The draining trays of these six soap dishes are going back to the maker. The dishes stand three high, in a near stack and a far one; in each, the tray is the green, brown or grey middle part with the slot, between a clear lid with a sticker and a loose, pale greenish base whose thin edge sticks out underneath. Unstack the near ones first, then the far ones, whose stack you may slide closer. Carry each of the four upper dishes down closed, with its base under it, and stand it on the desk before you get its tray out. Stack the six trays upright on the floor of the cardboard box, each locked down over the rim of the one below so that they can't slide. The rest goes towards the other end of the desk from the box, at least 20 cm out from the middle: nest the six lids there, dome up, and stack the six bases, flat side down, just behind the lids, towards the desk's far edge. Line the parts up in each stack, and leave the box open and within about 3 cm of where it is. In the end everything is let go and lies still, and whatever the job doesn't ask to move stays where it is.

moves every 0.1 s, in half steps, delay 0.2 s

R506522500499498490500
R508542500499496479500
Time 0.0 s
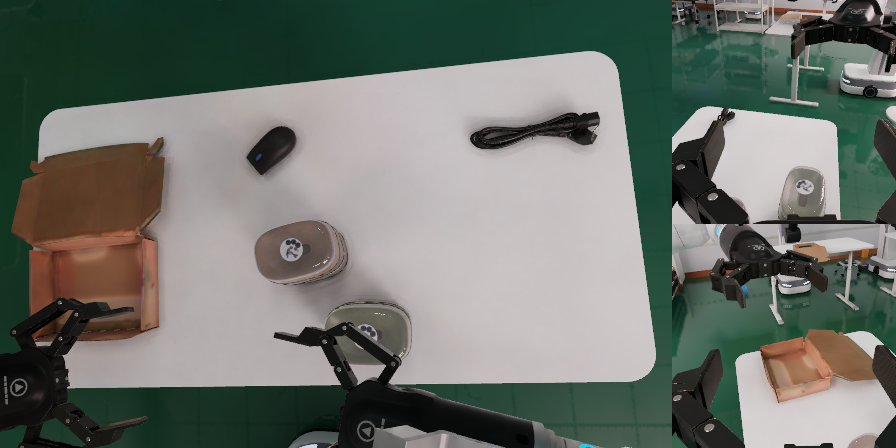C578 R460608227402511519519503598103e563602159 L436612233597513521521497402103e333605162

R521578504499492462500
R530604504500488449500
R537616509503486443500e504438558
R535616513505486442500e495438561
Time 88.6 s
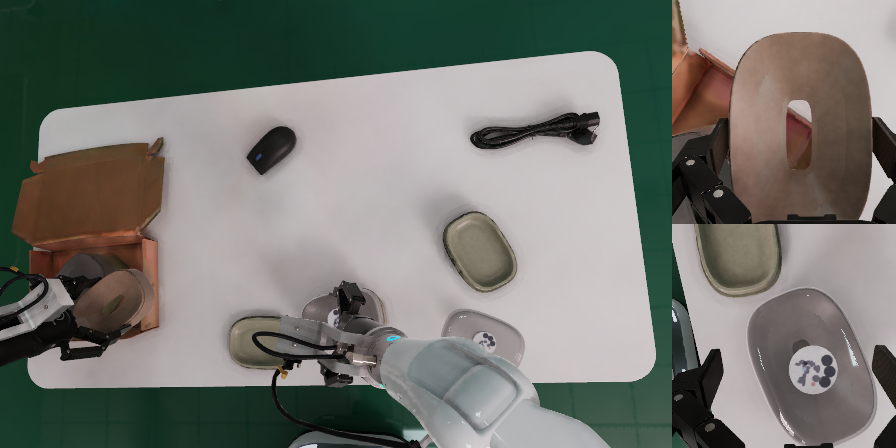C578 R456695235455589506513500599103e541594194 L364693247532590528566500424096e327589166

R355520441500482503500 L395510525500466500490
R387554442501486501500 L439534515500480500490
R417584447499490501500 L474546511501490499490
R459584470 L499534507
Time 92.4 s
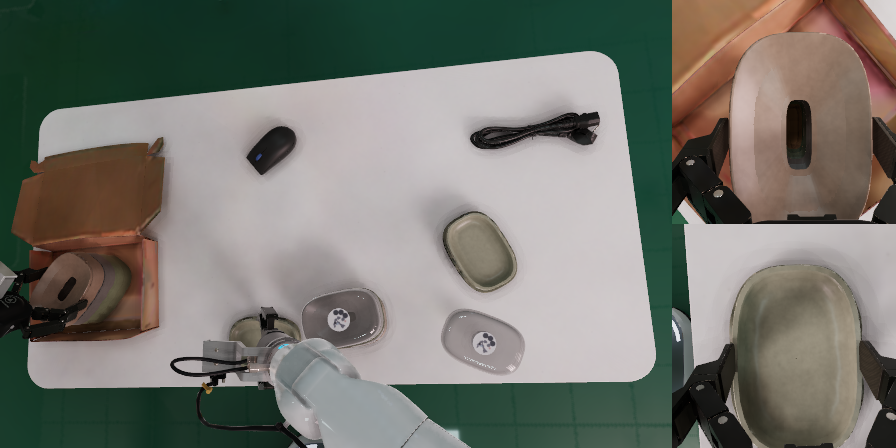C578 R426719225455589500500500600087e516607199 L343700253525590535581501442096e328590166

R497368520
R501362530 L500502500
R514366545504504501490
R528374554504508501490 L500502500
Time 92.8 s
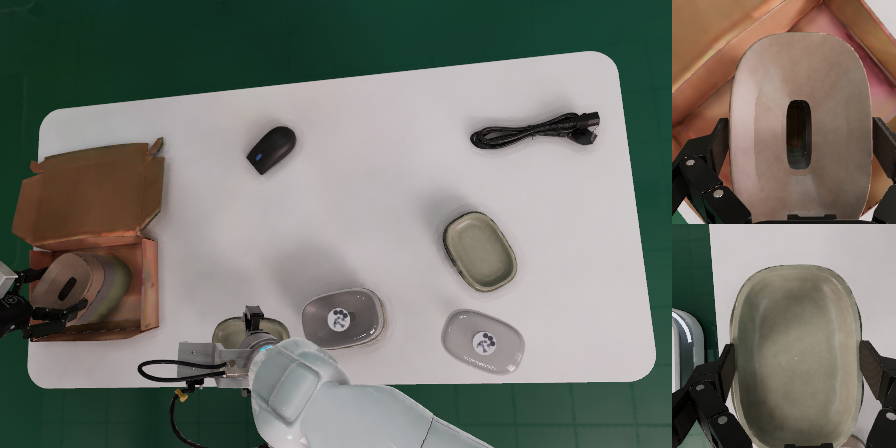C578 R426695227455589499500501600087e520596203 L343700253525590535581501442096e328590166

R567420563503518500490 L500502500
R596458566501528499490
R623504562499534499490 L500504500
R625522559500536500490
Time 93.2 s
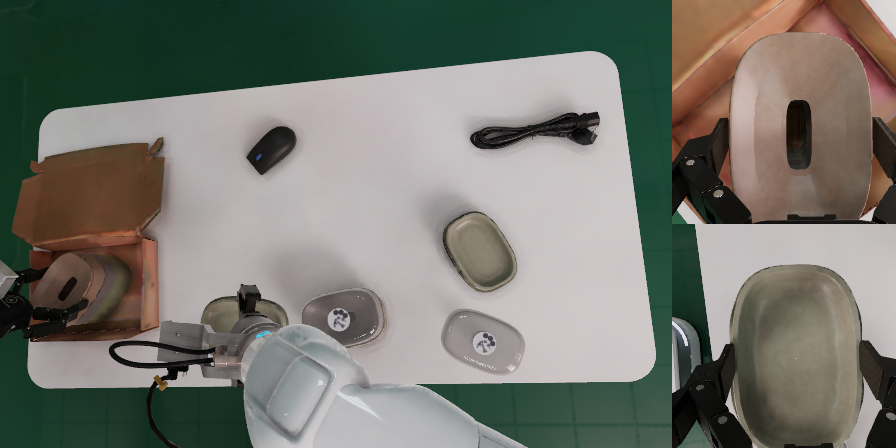C578 R436679238455589506512500599087e528586204 L343701253525590535581500442096e328591166

R628536551500538500490
R628538545500538500490 L500502500
R628538536500536500490 L500504500
R628538531497536500490 L500504500
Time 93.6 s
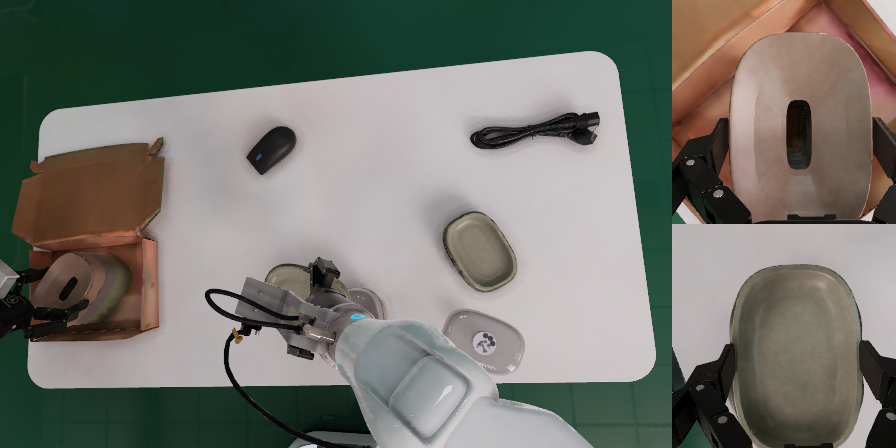C578 R460683249457589517536499593087e542587196 L343701253525590535581501442096e328591166

R627538524497538500490 L501504499
R629538519500538500490 L500504500
R629540514500536500490
R629540511499538499490
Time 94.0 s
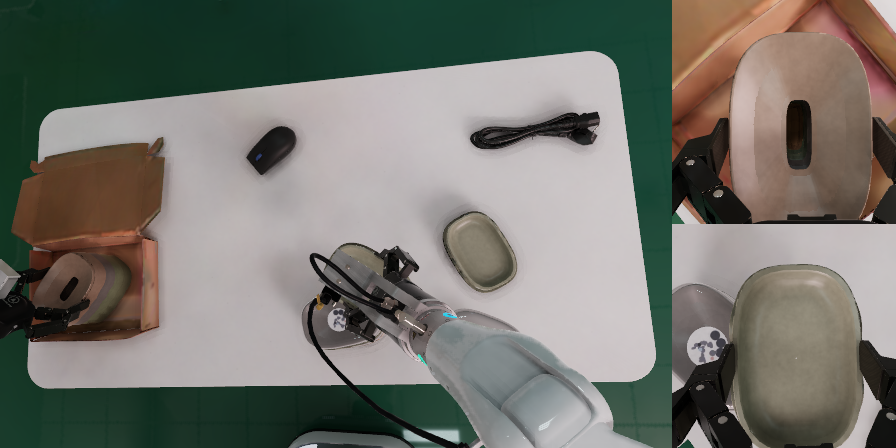C578 R484690256463589528558499581087e553589186 L343702253525590535581501442096e328591166

R630540527497538500490
R627538541500536500490
R618540546500536500490
R606542542499532501490
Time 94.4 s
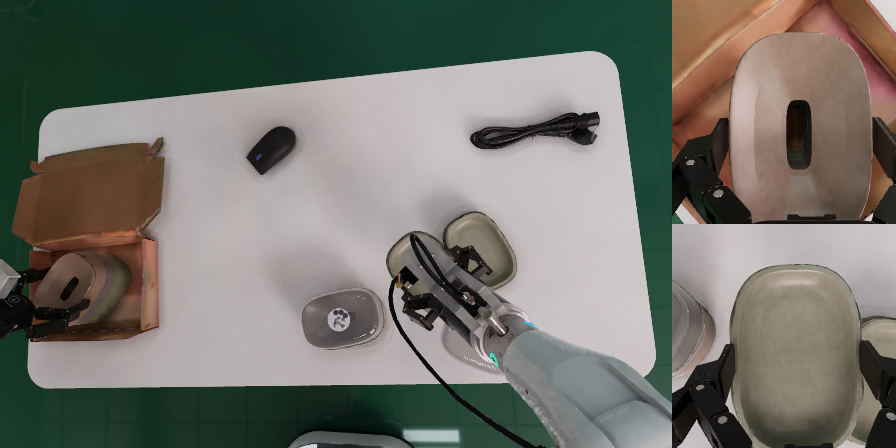C578 R510697262471589536577499564087e559590178 L343702253525590536581501442096e328591166

R572542533499522501490
R538540524499514501490
R506524511500506503490
R493508504
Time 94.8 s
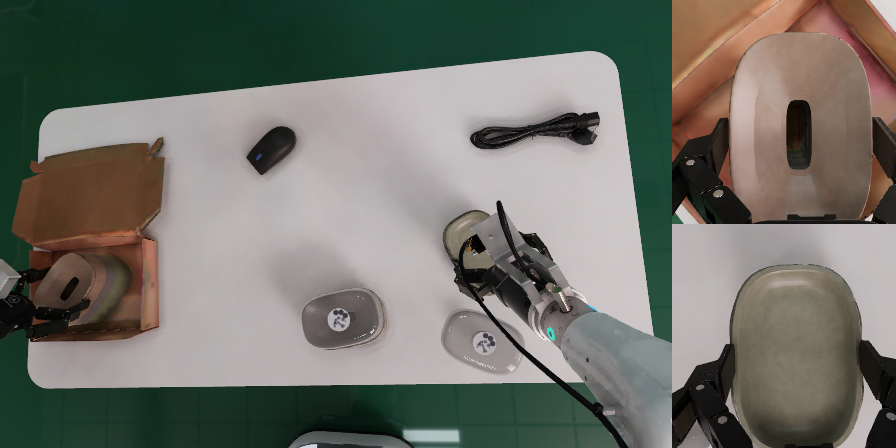C578 R528705269478589540587499550087e558593177 L343702253525590536581501442096e328591167

R490502501
R493500501
R493500501
R493500501
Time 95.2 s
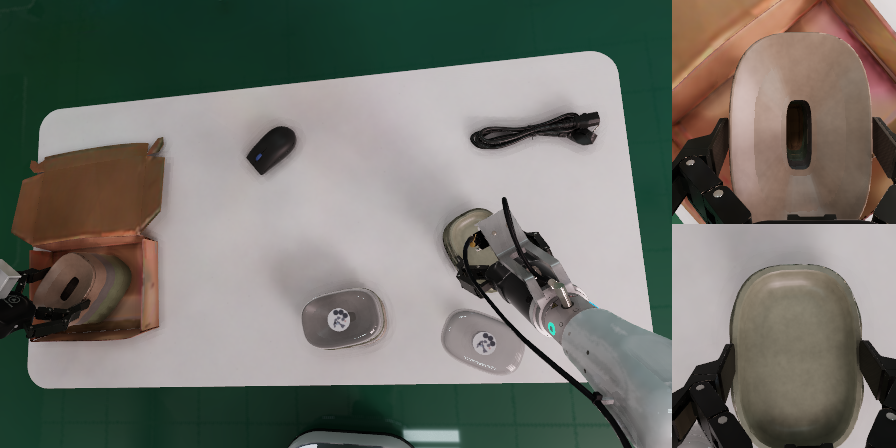C578 R528706270478589540587499549087e557594178 L343702253525590536581501442096e328591167

R494500500
R497500500
hold
hold
hold
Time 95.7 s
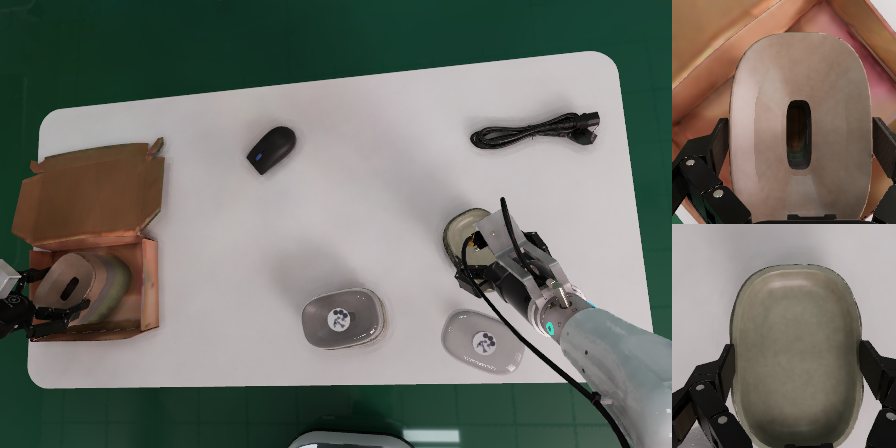C578 R527706270478589540587500549087e557594178 L343702253525590536581501442096e328591167

hold
R499510499 L500500500500502500514
R499518496 L499498501500502500507
R499524496 L500486503500500500506
R501526499 L500474506
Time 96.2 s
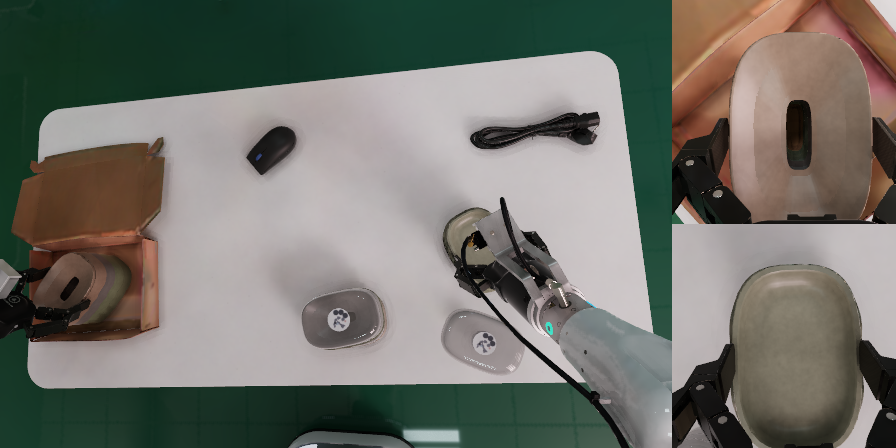C578 R527707270478589541587500549087e557595178 L343702252525590535581500441101e328591167

R500516503499500499517 L496466504
R500506503499500499517 L493464501
R500484506500500500514 L494458500
R504470504 L497456497
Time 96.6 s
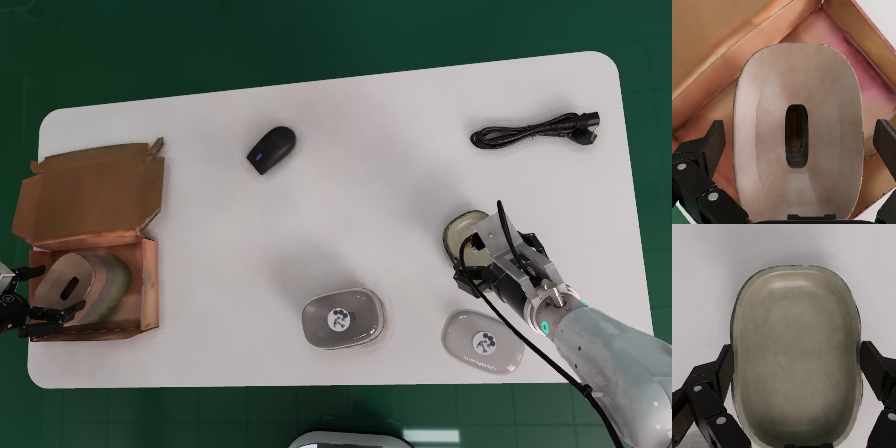C578 R527711270478589540587499549099e556596179 L344697253525590535581500441102e327589166

R487460496500492500500 L494472497
R475460486500482500500 L496488496
R439464467501464499500 L497498494
R413468454500452500500 L497500497
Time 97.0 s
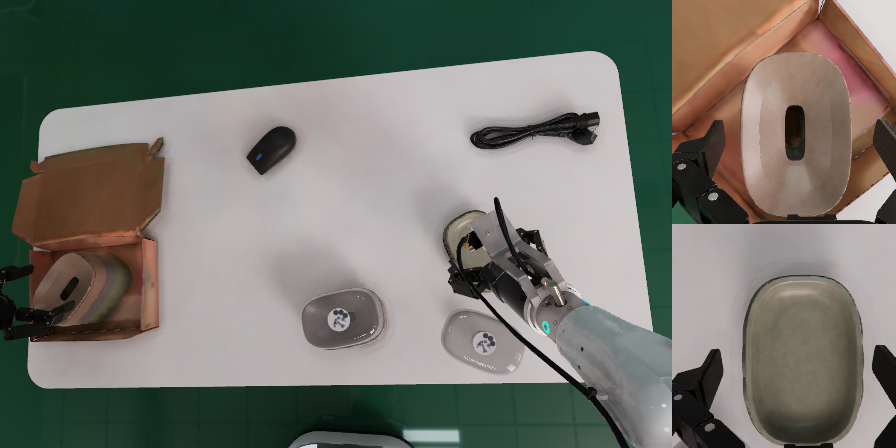C578 R523705268475589538584500555103e557594179 L344691253525590536581501441102e326586165

R394472444500442500500
R390476445500440500500
R382476445499440501500
R382476445499440501500
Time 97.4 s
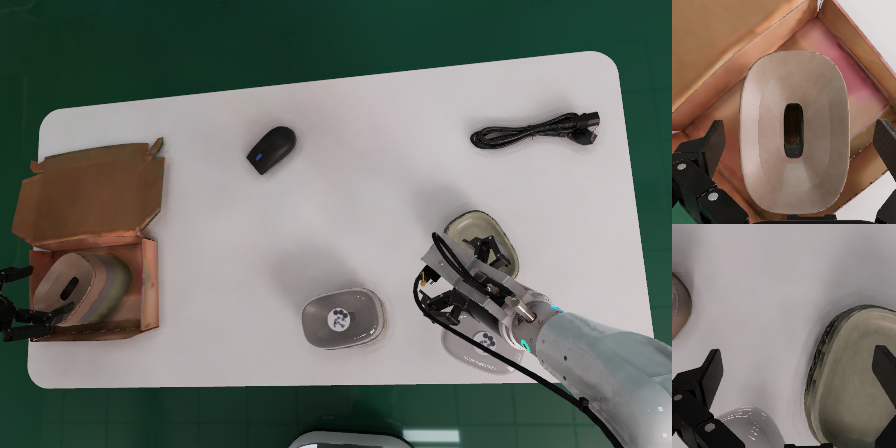C578 R504700257463589526556499583103e555592182 L344691253525590535581501441102e326586165

R380476447500440500500
R380476444500440500500
R384480445500442503500
R390484448500444503500
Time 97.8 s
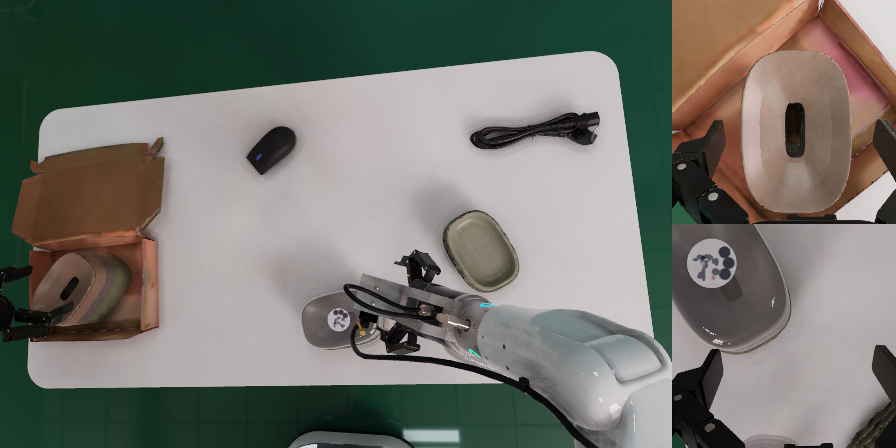C578 R482696245456589508516500599103e547592190 L343691253525590535581501441102e326586165

R420500464500460500500
R442510478500474500500
R476510490499488499500
R493504496
